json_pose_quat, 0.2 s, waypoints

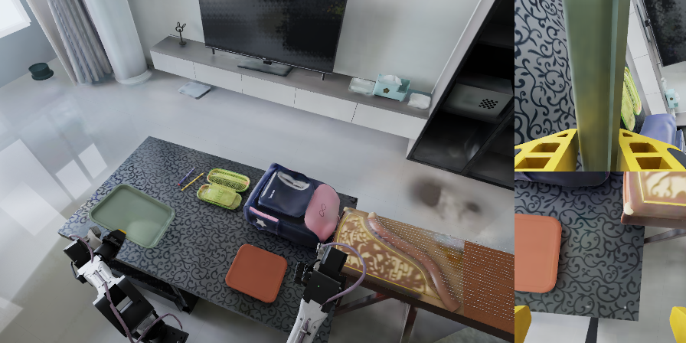R 277 -264 314, 48 3 -88, 4 -100 -1, 92. L 234 484 202, 91 11 -39, 40 -39 83, 22. Camera -113 -198 1214, 62 22 -75, 33 -94 0
{"right": {"position": [0.277, -0.264, 0.314], "rotation": [0.008, -0.969, -0.019, -0.246], "gripper": 0.092}, "left": {"position": [0.234, 0.484, 0.202], "rotation": [0.266, 0.680, 0.483, 0.484], "gripper": 0.022}}

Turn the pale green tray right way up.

{"right": {"position": [0.267, -0.242, 0.291], "rotation": [-0.027, -0.963, -0.078, -0.258], "gripper": 0.087}, "left": {"position": [0.237, 0.460, 0.201], "rotation": [0.310, 0.708, 0.437, 0.460], "gripper": 0.000}}
